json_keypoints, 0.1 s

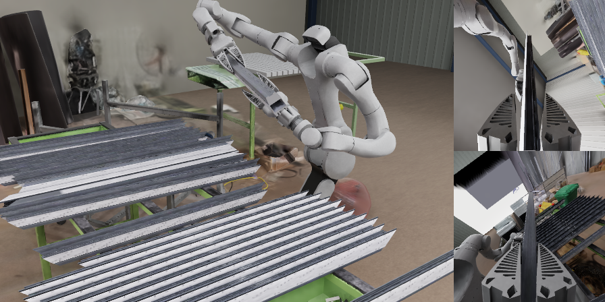R 350 -3 641, -15 85 -50, 86 -13 -49, 42. L 303 37 581, 39 -79 48, 68 -11 -73, 76. Camera 1019 1682 955, -33 -88 -34, -94 35 0
{"right": {"points": [368.4, -105.2, 701.3, 323.3, 1.0, 656.3, 376.4, -7.1, 626.2]}, "left": {"points": [256.8, 130.8, 523.7, 336.1, 31.2, 546.4, 270.9, 41.9, 616.6]}}

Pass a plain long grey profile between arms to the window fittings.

{"right": {"points": [368.4, -105.2, 701.0, 341.2, -1.7, 645.8, 358.5, -4.3, 636.0]}, "left": {"points": [282.4, 124.1, 547.3, 360.8, 23.6, 570.8, 293.9, 35.4, 641.1]}}
